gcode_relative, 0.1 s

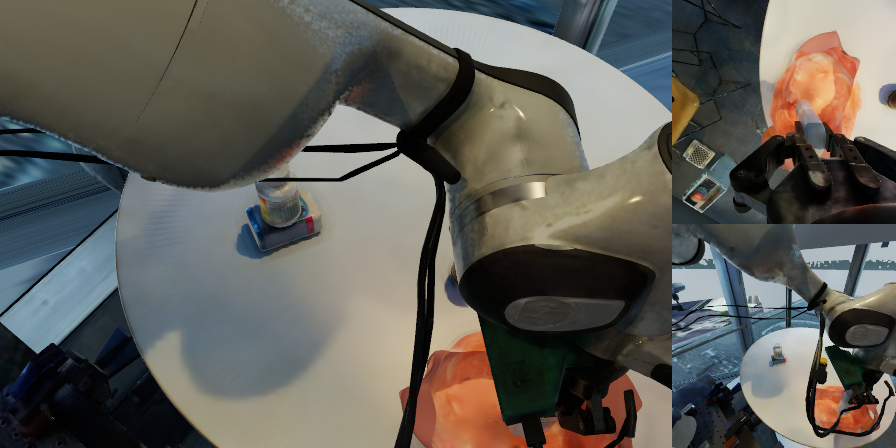R 470 -419 155, -1 0 -100, 75 66 -1, 29. Camera 156 -390 776, 46 34 -82, 60 -80 0

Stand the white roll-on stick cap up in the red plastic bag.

G91 G1 X-2.3 Y-2.3 Z-10.1 A0.0 B0.0 C0.0 S0.4
